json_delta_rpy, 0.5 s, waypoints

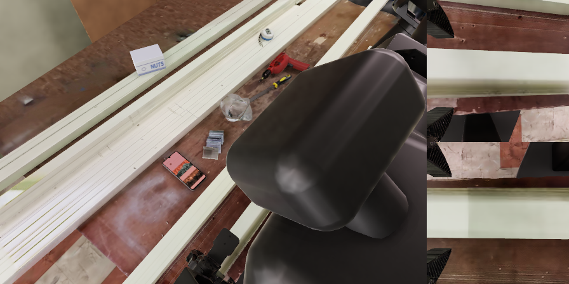R 109 -451 28, 0 6 -100, 100 -3 0, 95. L 127 72 28, -1 -31 -95, -100 2 0, 94. Camera 67 158 882, 33 -43 -84, -80 -60 0

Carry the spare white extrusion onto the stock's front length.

{"right": {"position": {"x": 0.1, "y": -0.4, "z": 0.8}, "rotation": {"roll": 0.0, "pitch": 0.0, "yaw": 0.1}, "grip": 0.22}, "left": {"rotation": {"roll": -0.1, "pitch": -0.1, "yaw": -0.8}, "grip": 0.22}}
